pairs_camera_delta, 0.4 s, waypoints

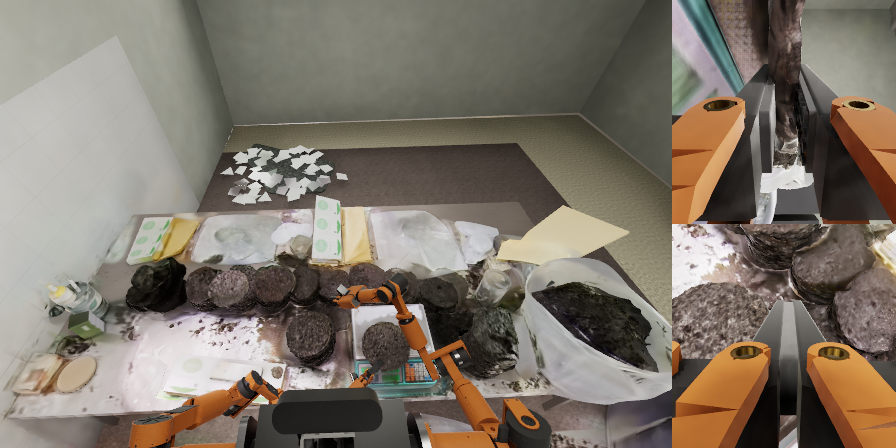R -10 297 1188, -49 24 84, 62 -58 53, 0. L 172 556 1182, 73 -51 46, -3 -69 -73, 9. Camera 1447, -3 -69 -73

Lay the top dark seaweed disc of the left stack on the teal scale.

R: position x=+0 y=+0 z=+0 | L: grip=+29
